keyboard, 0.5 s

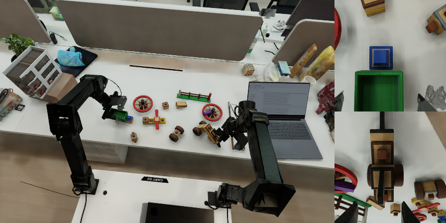R 266 748 358, -28 92 28, -71 0 -70, 44. L -237 817 487, 48 87 -12, -25 0 -97, 74. Camera 888, 2 85 52, 100 -2 0

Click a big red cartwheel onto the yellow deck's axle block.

L> d13 f22 s3
